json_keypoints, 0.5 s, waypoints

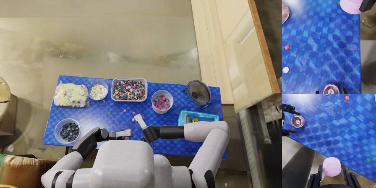R 207 -79 184, 1 0 -100, 44 -90 0, 42. L 235 72 53, 5 -50 -87, -100 -8 0, 54. Camera 58 -22 1419, 34 -2 -94, -2 -100 1
{"right": {"points": [206.9, -79.4, 303.8, 193.9, -51.1, 183.8, 221.1, -106.7, 183.8]}, "left": {"points": [229.5, 131.6, 156.8, 198.3, 68.6, 52.8, 271.7, 74.7, 53.2]}}

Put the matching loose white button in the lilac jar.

{"right": {"points": [206.9, -79.4, 303.8, 203.2, -69.9, 183.8, 212.0, -87.9, 183.8]}, "left": {"points": [226.8, 136.9, 150.4, 195.7, 67.7, 49.6, 273.5, 76.0, 50.2]}}
